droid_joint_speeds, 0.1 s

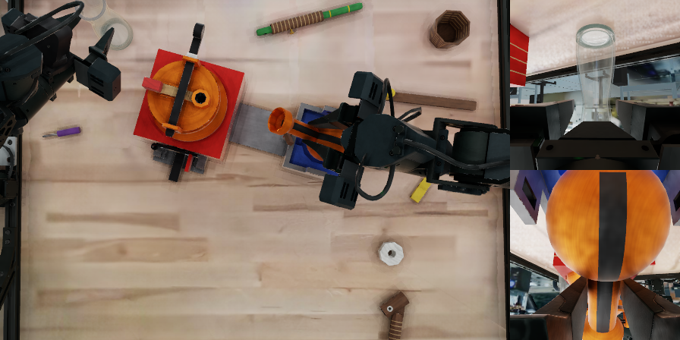R joints -7 82 43 -4 6 -175, 79 -77 134, 23 71 -66, -96 29 -1, 23. L joints 46 68 16 21 -14 -4, 253 263 104, 77 -44 -47, 50 86 1, 52. Camera -4 4 865, 4 1 -100, -1 -100 -1

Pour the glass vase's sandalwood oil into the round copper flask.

[0.00, 0.00, 0.00, 0.00, 0.00, 0.00, 1.00, -0.08, -0.22, 0.01, -0.27, -0.07, -0.04, 0.33]
